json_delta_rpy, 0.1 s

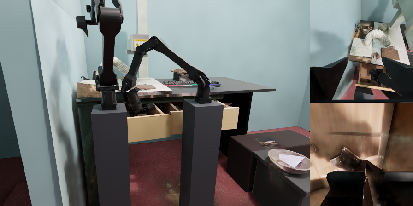R 179 44 -158, 0 -31 -95, 2 -95 31, 0. L 241 260 312, 68 11 -73, 17 -99 0, 85. Camera -795 204 237, 94 -22 -27, -23 -97 0

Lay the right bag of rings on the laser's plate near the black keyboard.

{"right": {"position": {"x": -1.1, "y": 0.9, "z": 14.2}, "rotation": {"roll": 0.5, "pitch": 0.0, "yaw": 0.4}}, "left": {"grip": 1.00}}
